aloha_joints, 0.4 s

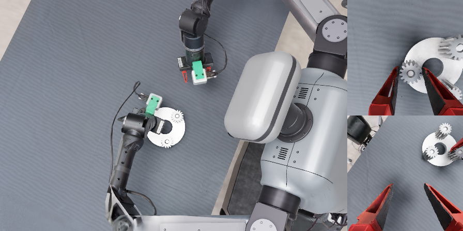R joints 22 134 -55 -1 -66 -45, 300 -132 98, -24 40 -88, 85 52 1, 59. L joints -18 157 -75 22 71 9, 392 50 34, -1 -26 -97, -100 1 1, 42. Camera 237 226 1376, 6 -16 -98, -93 -37 0
[-0.319, 2.744, -1.312, 0.379, 1.245, 0.150, 0.49, 0.380, 2.343, -0.957, -0.023, -1.147, -0.779, 0.69]

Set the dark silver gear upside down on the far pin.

[-0.316, 2.742, -1.315, 0.380, 1.242, 0.155, 0.66, 0.372, 2.384, -0.972, -0.042, -1.147, -0.754, 0.70]
